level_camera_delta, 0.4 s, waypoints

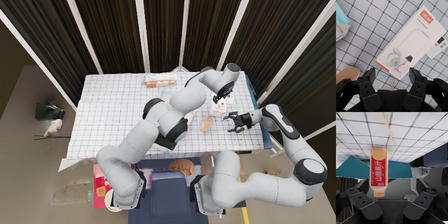R 420 1076 520, -93 34 -15, 16 0 -99, 85. L 380 1002 675, 7 100 5, 84 -9 53, 62. Camera 1177, 2 87 50, 100 -2 0

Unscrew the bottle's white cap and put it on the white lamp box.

R500500500500500500501 L499505499500500501499
